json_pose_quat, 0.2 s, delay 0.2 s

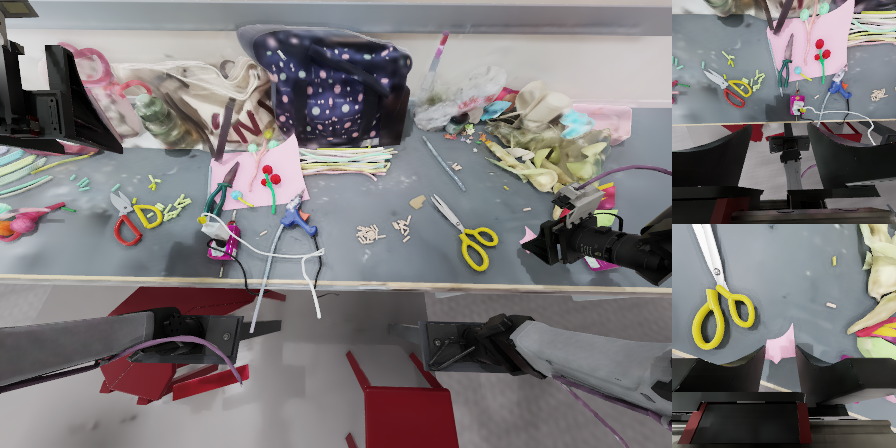R 226 -486 63, 60 20 -78, 45 -88 12, 47. L 270 363 317, 49 -1 -87, 1 -100 1, 87. Camera 46 -14 549, 40 2 -92, 2 -100 -1
{"right": {"position": [0.226, -0.486, 0.063], "rotation": [0.020, -0.911, -0.240, -0.335], "gripper": 0.047}, "left": {"position": [0.270, 0.363, 0.317], "rotation": [0.004, 0.968, 0.005, 0.252], "gripper": 0.087}}

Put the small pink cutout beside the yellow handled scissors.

{"right": {"position": [0.220, -0.502, 0.043], "rotation": [0.047, -0.902, -0.262, -0.340], "gripper": 0.040}, "left": {"position": [0.270, 0.363, 0.318], "rotation": [0.004, 0.968, 0.005, 0.253]}}
